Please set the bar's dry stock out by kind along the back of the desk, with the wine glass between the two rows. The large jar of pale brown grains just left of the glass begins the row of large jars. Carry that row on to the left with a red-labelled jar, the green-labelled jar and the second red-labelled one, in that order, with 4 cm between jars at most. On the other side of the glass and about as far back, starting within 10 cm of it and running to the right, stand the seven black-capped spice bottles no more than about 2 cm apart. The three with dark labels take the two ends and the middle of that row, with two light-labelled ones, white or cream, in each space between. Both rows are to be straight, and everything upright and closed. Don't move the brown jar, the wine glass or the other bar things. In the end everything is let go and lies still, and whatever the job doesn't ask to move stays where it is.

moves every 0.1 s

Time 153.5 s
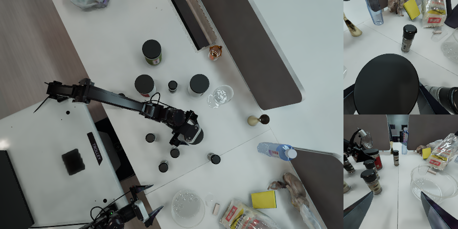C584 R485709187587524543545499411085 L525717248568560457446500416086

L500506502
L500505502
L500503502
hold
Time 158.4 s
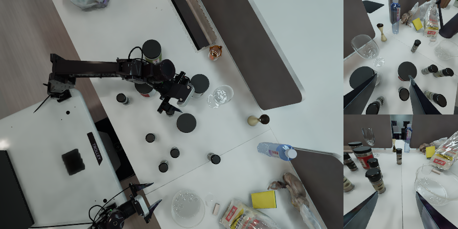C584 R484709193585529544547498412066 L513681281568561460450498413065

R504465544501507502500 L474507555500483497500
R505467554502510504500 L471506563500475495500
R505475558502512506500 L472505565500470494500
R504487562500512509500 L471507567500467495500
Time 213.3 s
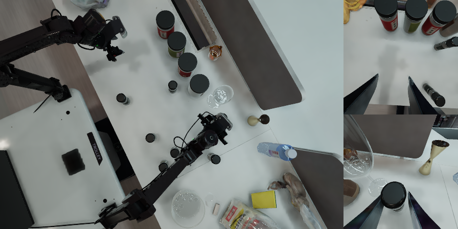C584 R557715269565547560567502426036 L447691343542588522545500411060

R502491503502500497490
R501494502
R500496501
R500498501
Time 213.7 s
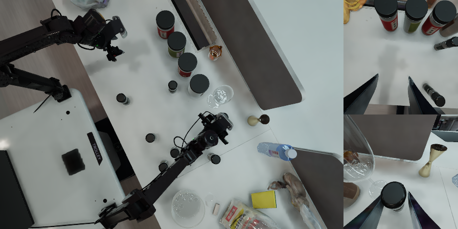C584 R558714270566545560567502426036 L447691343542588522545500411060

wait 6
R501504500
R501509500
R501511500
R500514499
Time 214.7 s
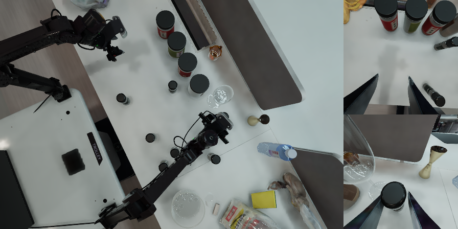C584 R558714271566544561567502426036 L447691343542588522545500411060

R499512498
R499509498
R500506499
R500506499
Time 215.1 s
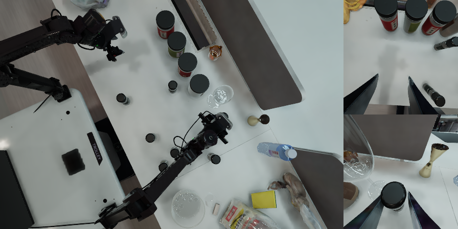C584 R558715270566544561567502426036 L447691343542588522545500411060

R500507498
R500506499
R500505499
R500504499
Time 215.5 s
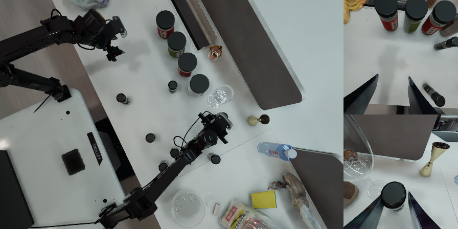C584 R558716270566544561567502426036 L447691343542588522545500411060

R500503499
R500503499
R500503499
R499502499
R499502499
R499502499
R499502499
R499502499
R499502499
R499502499
R499502499
R499502500
R499502500
R499502499
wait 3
R500502500500500501514
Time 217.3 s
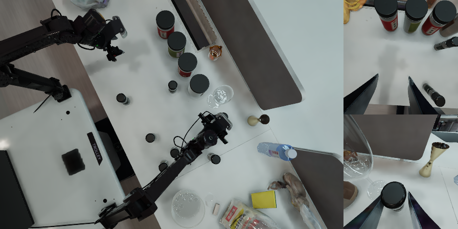C584 R558716270566544561567502426037 L447691343542588522545500411060

R500502500500500501513
R500501500500500501510
R501495502
R502494503
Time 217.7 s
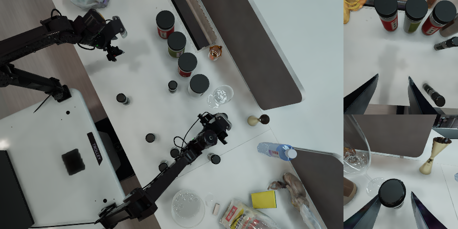C584 R557718269565547560567502426047 L447691343542588522545500411060

R502495503
R495488496
R489481490
R478468484500499500500
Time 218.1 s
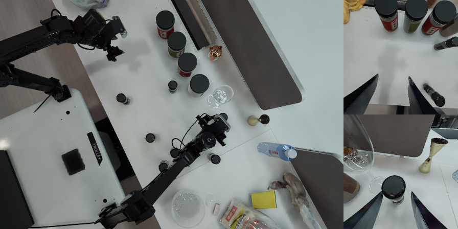C584 R555716268565547560567502426047 L447691343542588522545500411060

R471458481500498500500
R456462480498497501500
R444472480496497502500
R437483481495496504500
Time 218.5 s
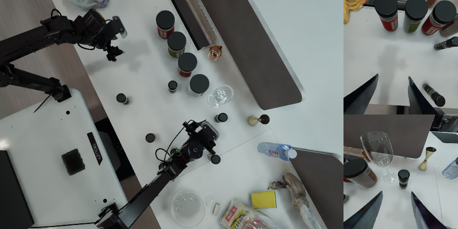C584 R537700260562548562570502429047 L447691343542588522545500411060

R438488479495496504500
R438494476494497504500
R437497476494497505500
R437501475494497505500
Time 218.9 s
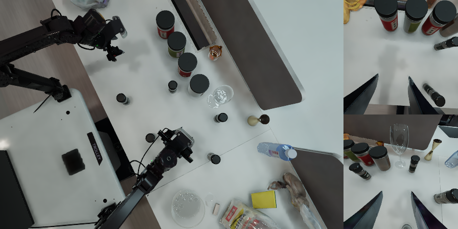C584 R512696252555555563574502433047 L447691343542588522545500411060

R437504474494497505500
R437508474493497505500
R438509474494497505500
R442511474494498504500
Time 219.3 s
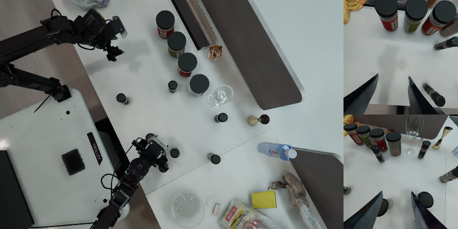C584 R487697244548561563578502438047 L447691343542588522545500411060

R446512475495499503500
R457513480496500502500
R467514485496501502500
R484516494497502501500
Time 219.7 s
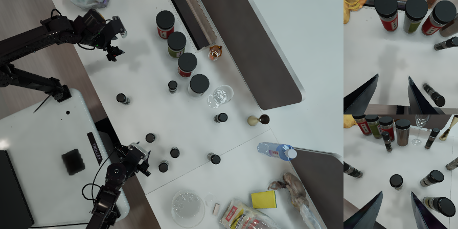C584 R470701239545564562580502440047 L447691343542588522545500411060

R496518499
R502512501
R502504501
hold
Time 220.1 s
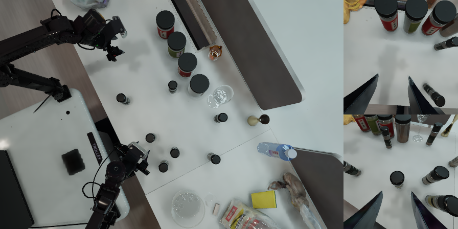C584 R470705239545565561579502439047 L447691343542588522545500411060

R501501499
R501501499
R501502499
R501502499
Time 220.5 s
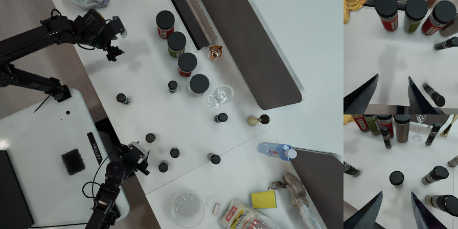C584 R470705239546565561579502439047 L447691343542588522545500411060

hold
hold
hold
R505508506500499500518
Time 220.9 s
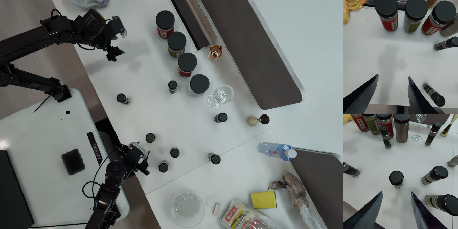C584 R470705239546565560579501438051 L447691343542588522545500411060

R509517513500499500518
R512521519500499500510
R514519522
R512513519
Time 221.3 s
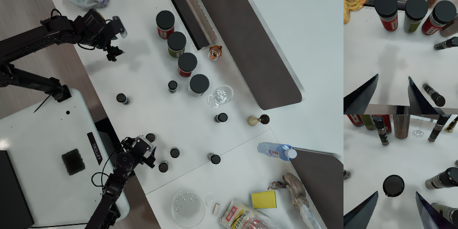C584 R475714244546567558578501438065 L447691343542588522545500411060

R510507516
R506501510
R502498505
R500497503
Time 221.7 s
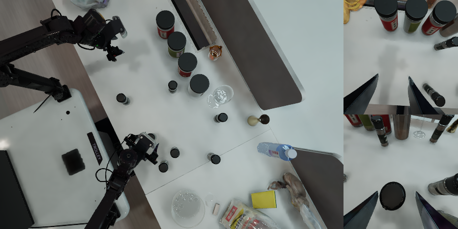C584 R477716247546566559578501438065 L447691343542588522545500411060

R500497502
R500497502
R500497502
R500498502
hold
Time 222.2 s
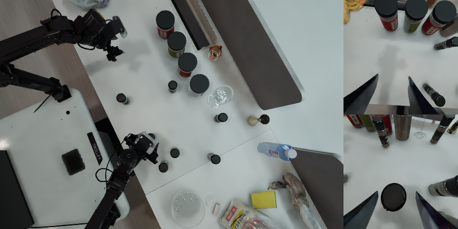C584 R477716248546566560579501438065 L447691343542588522545500411060

hold
hold
R501500500500500500460
R500500500500500500460
R500500500500500500460
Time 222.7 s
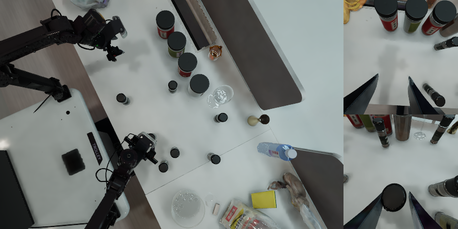C584 R477716248546566560579501438039 L447691343542588522545500411060

R500500500500500500462
R500500500500500500462
R500500500500500500462
R501490499
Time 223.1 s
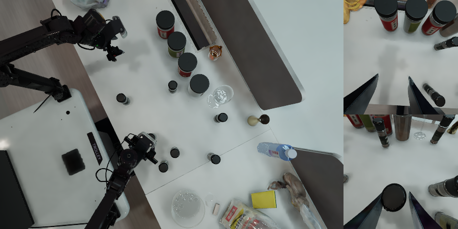C584 R477715247546566560579501439039 L447691343542588522545500411060

R501480498
R515474500
R529473503
R547478506500502500490
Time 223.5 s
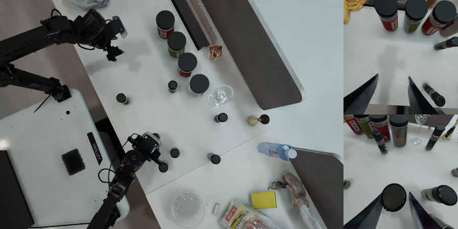C584 R485707248546566560578502438039 L447691343542588522545500411060

R557483508
R562486509500501500490
R563488509
R563493510501500499490
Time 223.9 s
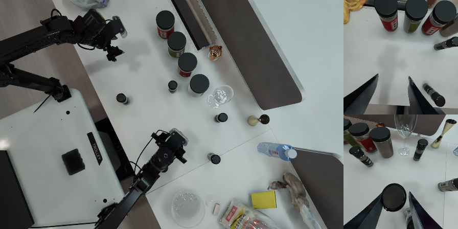C584 R510703251548566558576502435039 L447691343542588522545500411060

R563498510501500500490
R563502509500501500490
R563504507
R563504505501500500490
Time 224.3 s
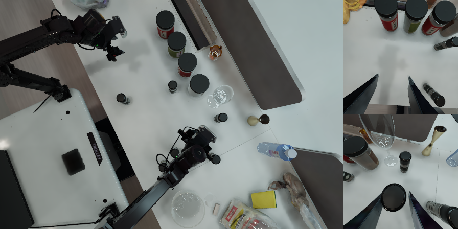C584 R536705253549567556574502433039 L447691343542588522545500411060

R563503504501500500490
R558503505
R551504505501500500490
R536507507
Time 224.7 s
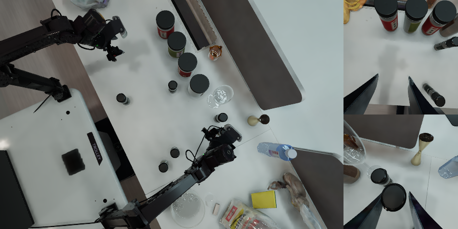C584 R557708254550567555573502431039 L447691343542588522545500411060

R525509509
R511511511
R502512510
R499508508
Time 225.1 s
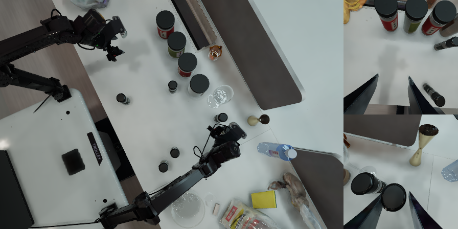C584 R564715256549568555573503431039 L447691343542588522545500411060

R500503507
R500502504
R500501502
R499501501
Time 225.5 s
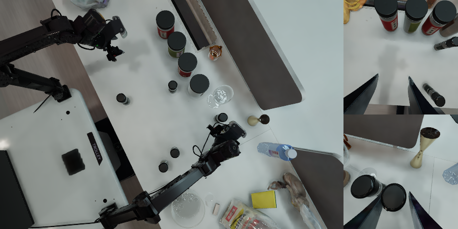C584 R564716258550566556573502432039 L447691343542588522545500411060

R498501501
R498501501
R498501501
R498501501
R498501501
R498501501
R498501501
R498501501
R498501500
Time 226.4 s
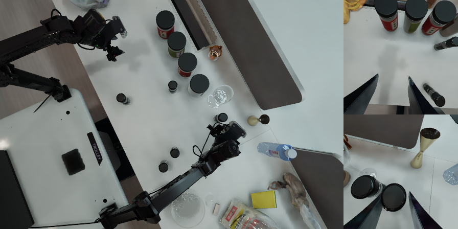C584 R564716258550566556573503432039 L447691343542588522545500411060

R498501500
R498501500
hold
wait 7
R500501499500501500514
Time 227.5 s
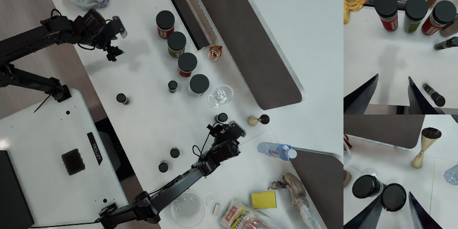C584 R564716258550566556574503432039 L447691343542588522545500411060

R500501499500501500510
R501501500500501500507
R506494500
R506493500501501497500
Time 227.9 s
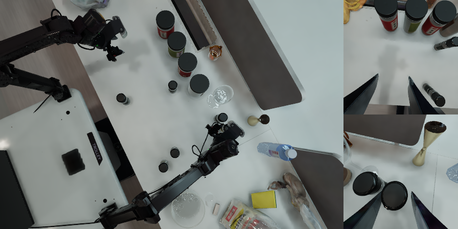C584 R562717258548568556573504432048 L447691343542588522545500411060

R505496500
R500489495
R495480490
R488466481499501499500
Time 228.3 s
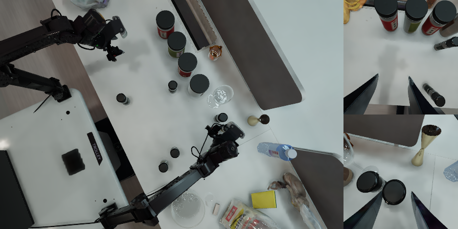C584 R561713256549567556573504432048 L447691343542588522545500411060

R484455475499502499500
R479457462498505501500
R475465452497506502500
R472479444497507503500
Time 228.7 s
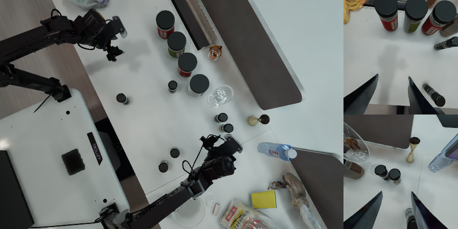C584 R552697242551568552570503428048 L447691343542588522545500411060

R471487441497508503500
R472499445497508503500
R473506450497507502500
R480515464498505501500
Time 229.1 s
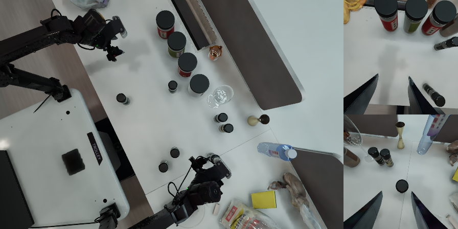C584 R541697221553572545562503422048 L447691343542588522545500411060

R487519475499504500500
R498518490
R505517499
R506509502
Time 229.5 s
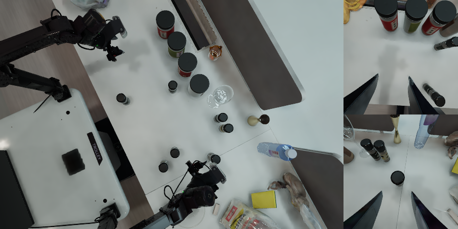C584 R539703218554572544560503420048 L447691343542588522545500411060

R502507500
R501502500
hold
R500502500
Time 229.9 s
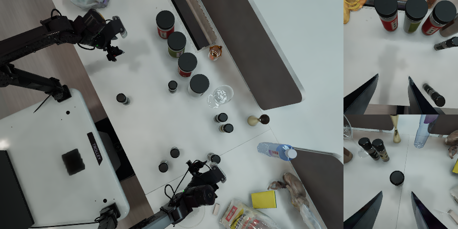C584 R540704218554572543560503420048 L447691343542588522545500411060

hold
hold
R506510505499500500518
R512518509499500500518
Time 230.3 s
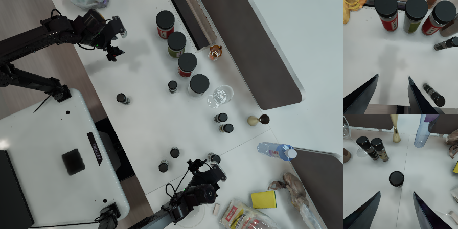C584 R541707219554573543560502420060 L447691343542588522545500411060

R516523513500500500510
R519520514
R517514513
R514510510
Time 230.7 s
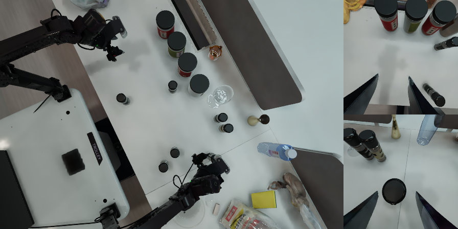C584 R547716223554573542560502420066 L447691343542588522545500411060

R508502506
R504498503
R502496501
R501497501
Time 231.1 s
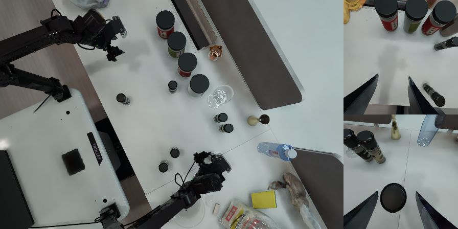C584 R548716224554573543560502420066 L447691343542588522545500411060

R501498501
R501498501
R501498501
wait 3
R500499500500500500460
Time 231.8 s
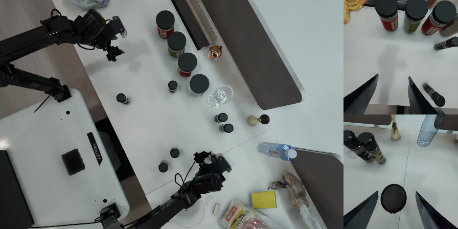C584 R548716224554572543560502420059 L447691343542588522545500411060

R500499500500500500460
R500500500499500500460
R499501500499500501462
R499501499500500501462
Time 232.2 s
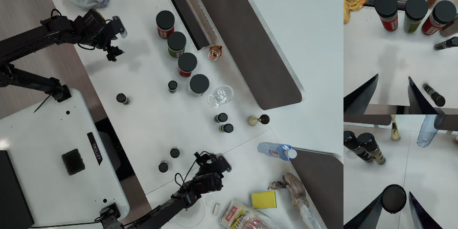C584 R549716224554572542560502420039 L447691343542588522545500411060

R499500499500500500462
R499490500
R500479500
R511476510
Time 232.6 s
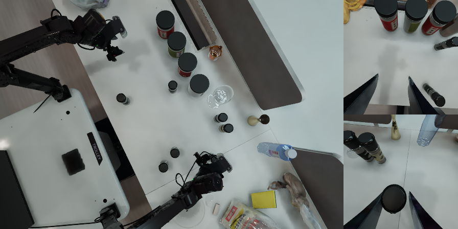C584 R549713224553574542560502420039 L447691343542588522545500411060

R523474521
R536485535
R541498540
R535505537
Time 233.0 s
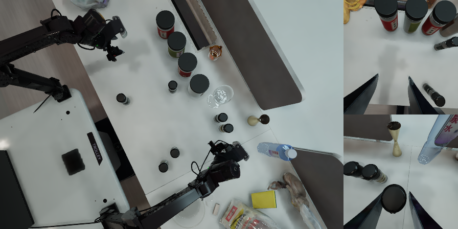C584 R562708236555572543560502420039 L447691343542588522545500411060

R527508530
R515512520
R506515512
R502512506
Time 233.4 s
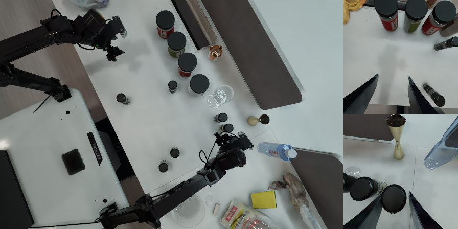C584 R569715244553574542560502420039 L447691343542588522545500411060

R503506504
R503501502
hold
hold
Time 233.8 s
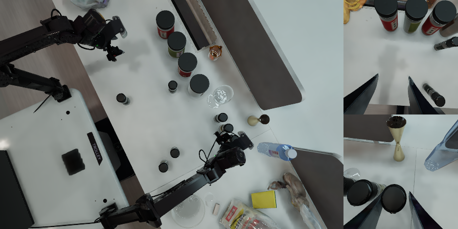C584 R570716245554572542560502420039 L447691343542588522545500411060

hold
R499501500500500500514
R499501500500500501510
R499501500499500501507
hold
